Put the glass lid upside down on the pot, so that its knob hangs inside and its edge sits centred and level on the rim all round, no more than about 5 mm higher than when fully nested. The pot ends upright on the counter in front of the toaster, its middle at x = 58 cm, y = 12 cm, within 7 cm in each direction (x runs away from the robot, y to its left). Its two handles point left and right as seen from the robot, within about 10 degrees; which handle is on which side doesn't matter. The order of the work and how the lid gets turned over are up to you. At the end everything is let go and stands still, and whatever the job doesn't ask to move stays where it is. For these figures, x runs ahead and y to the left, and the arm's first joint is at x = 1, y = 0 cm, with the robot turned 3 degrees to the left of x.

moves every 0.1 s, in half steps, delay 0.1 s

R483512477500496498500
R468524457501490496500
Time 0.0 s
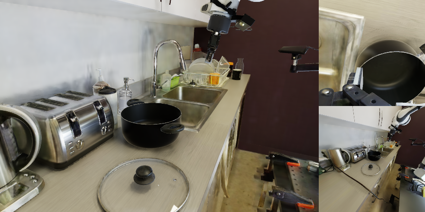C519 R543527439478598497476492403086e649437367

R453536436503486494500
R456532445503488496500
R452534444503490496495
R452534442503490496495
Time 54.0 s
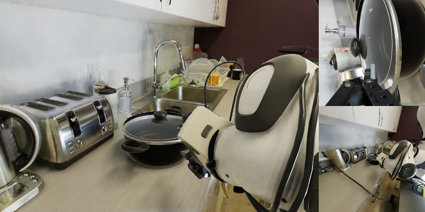C519 R513564365473535590511594466055e596449349

R485508492527494510500
R483508491525494510500
R483504493523494510500
R483504495523494510500
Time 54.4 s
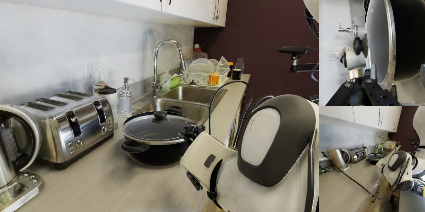C519 R513567364472523593508597478055e589456344

R485506494523494510500
R485508494525494510500
R485508494523494510500
R485504494517494507500
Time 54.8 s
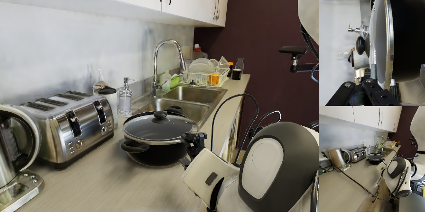C519 R513569364472514595505599487055e585461341

R483498495512494504500
R482492497510492504500
R482486499507492505500
R484484500508492503500
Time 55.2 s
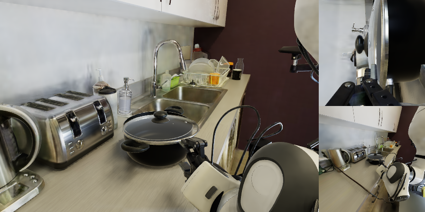C519 R513571363472510595504599491055e582464338

R486486500506492503500
R490490498504494503500
R496494499
hold
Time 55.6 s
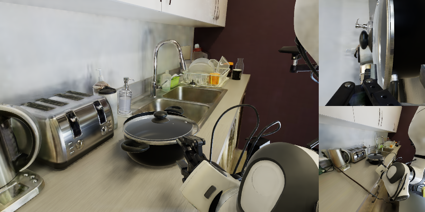C519 R511569363469508595502600493055e582464338

hold
R504500501
R504502501
R499500522
R489500545
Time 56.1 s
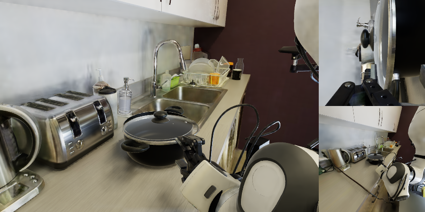C519 R511569363468507595502600493055e582464339

R485498560
R481500568
R482502562
R489502543494502499500
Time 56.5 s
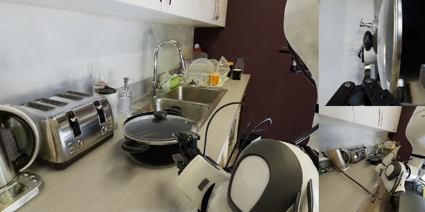C519 R509569369468504595502600496055e581464340

R493500533494500499495
R494498527494500499495
R494500527494498499495
R493500529492500499500
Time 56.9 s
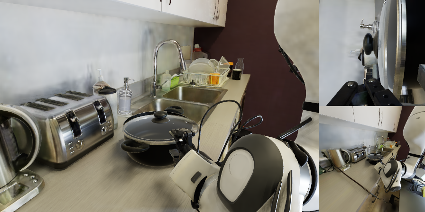C519 R507569374469504595501600497050e581464342

R493500529492500497500
R493498529492500497500
R493496529492500497500
R494496523492500497500
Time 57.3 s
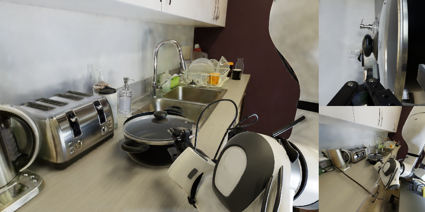C519 R506569377469504595501600497050e580464343

R497494518492500497500
R498494512492500497500
R498494510492498497500
R499494508492498497500
